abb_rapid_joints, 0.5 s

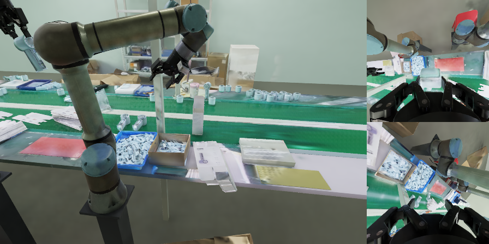R joints 26 -95 85 -44 -71 -102, 322 -458 409, 4 64 -76, -56 65 52, 88. L joints 49 -108 71 -67 -108 -37, 293 120 593, -4 -37 -93, 8 92 -37, 61. Camera -525 -686 678, 87 12 -47, 14 -99 0
T_ROB_R: MoveAbsJ [26.3,-95.4,85.2,-44.4,-71.0,-101.9], vmax, fine, tool0;
T_ROB_R: g_MoveTo 87.6;
T_ROB_L: MoveAbsJ [49.4,-107.6,71.0,-67.1,-108.3,-36.5], vmax, fine, tool0;
T_ROB_L: g_MoveTo 60.8;

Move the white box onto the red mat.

T_ROB_R: MoveAbsJ [29.9,-68.4,62.3,-43.5,-67.7,-122.3], vmax, fine, tool0;
T_ROB_L: g_MoveTo 39.6;
